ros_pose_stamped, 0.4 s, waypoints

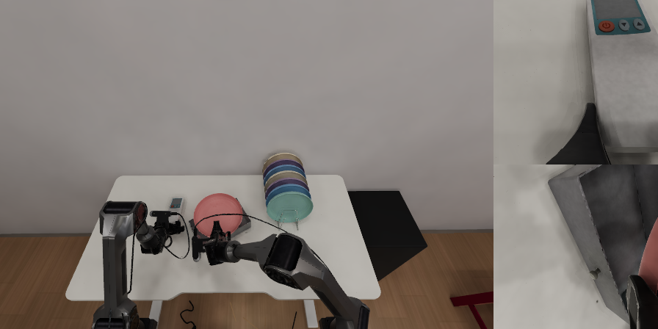R 301 78 119, 56 7 -83, 82 8 56, 4. L 415 303 30, 74 0 -67, 0 -100 0, 57. Camera -96 -31 1005, 66 0 -75, -1 -100 0
right_pose: {position: {x: 0.3014, y: 0.0779, z: 0.1194}, orientation: {x: 0.642, y: 0.707, z: 0.223, w: 0.194}}
right_gripper: {position: 0.0042}
left_pose: {position: {x: 0.4146, y: 0.3033, z: 0.0296}, orientation: {x: -0.915, y: 0.001, z: -0.404, w: 0.000}}
left_gripper: {position: 0.0567}

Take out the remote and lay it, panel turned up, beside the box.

right_pose: {position: {x: 0.3043, y: 0.0799, z: 0.0895}, orientation: {x: 0.643, y: 0.706, z: 0.227, w: 0.193}}
right_gripper: {position: 0.0000}
left_pose: {position: {x: 0.3930, y: 0.3017, z: 0.0200}, orientation: {x: -0.928, y: 0.005, z: -0.372, w: -0.002}}
left_gripper: {position: 0.0540}
